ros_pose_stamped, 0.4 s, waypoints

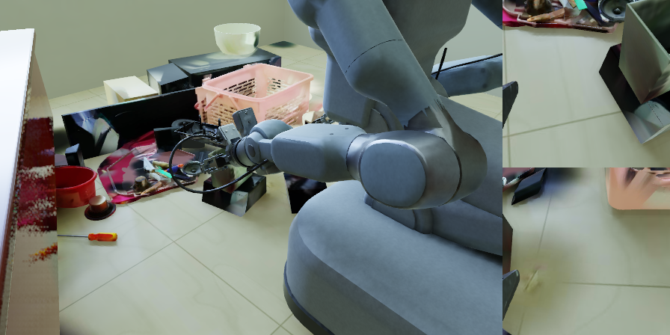R 296 -202 232, 80 13 -59, 17 -99 0, 101. L 300 201 233, 81 -13 -58, -15 -99 1, 101. Camera -424 737 780, 63 -57 -53, -67 -74 0
right_pose: {position: {x: 0.2956, y: -0.2020, z: 0.2319}, orientation: {x: -0.888, y: -0.075, z: -0.453, w: 0.036}}
right_gripper: {position: 0.1014}
left_pose: {position: {x: 0.3004, y: 0.2013, z: 0.2331}, orientation: {x: 0.886, y: -0.063, z: 0.457, w: 0.041}}
left_gripper: {position: 0.1014}

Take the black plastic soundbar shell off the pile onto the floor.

left_pose: {position: {x: 0.3327, y: 0.1793, z: 0.2377}, orientation: {x: 0.912, y: -0.038, z: 0.403, w: 0.073}}
left_gripper: {position: 0.0514}
